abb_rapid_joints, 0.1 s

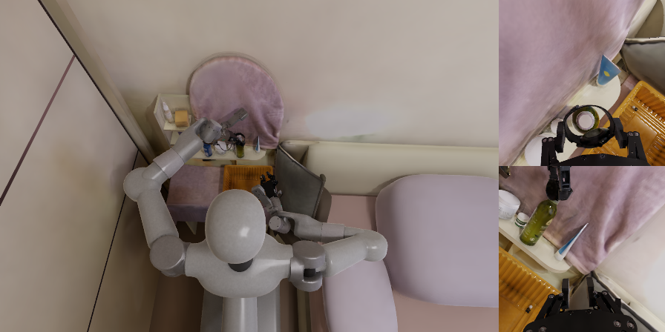R joints 42 57 -90 -128 33 23 -60, 433 -95 229, 96 25 -15, 28 -73 62, 21. L joints -89 27 87 -71 -85 56 -4, 609 49 271, 43 -40 -81, -69 -72 -2, 60. Camera -139 -28 1381, 47 1 -88, 5 -100 1
T_ROB_R: MoveAbsJ [41.8,57.5,-89.6,-128.2,33.0,23.2,-59.5], vmax, fine, tool0;
T_ROB_R: g_MoveTo 21.4;
T_ROB_L: MoveAbsJ [-89.5,26.9,87.0,-70.8,-84.6,55.6,-4.0], vmax, fine, tool0;
T_ROB_L: g_MoveTo 60.0;

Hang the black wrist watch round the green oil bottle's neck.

T_ROB_R: g_MoveTo 21.6;
T_ROB_L: MoveAbsJ [-90.3,27.0,89.6,-71.0,-85.9,53.9,-3.6], vmax, fine, tool0;
T_ROB_L: g_MoveTo 19.1;
